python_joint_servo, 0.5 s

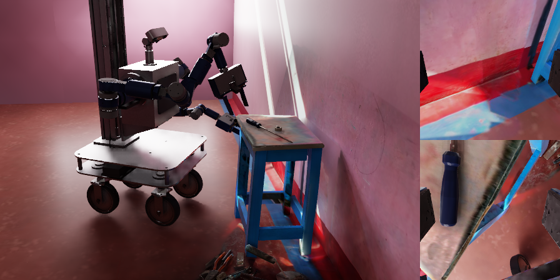R joints -4 92 55 -75 47 123 89, 476 -97 95, 34 13 -93, -56 -77 -31, 76. L joints -44 -89 108 -144 31 34 -21, 389 393 -188, 92 -1 -39, 0 -100 1, 86. Camera 948 -1737 567, -32 88 -34, 94 34 0
right.servo_j([-0.068, 1.602, 0.952, -1.303, 0.824, 2.141, 1.549])
right.gripper.move(0.076)
left.servo_j([-0.776, -1.553, 1.890, -2.512, 0.542, 0.592, -0.358])
left.gripper.move(0.086)

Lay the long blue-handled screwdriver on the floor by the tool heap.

right.servo_j([0.156, 1.852, 0.916, -0.752, 0.630, 2.087, 1.471])
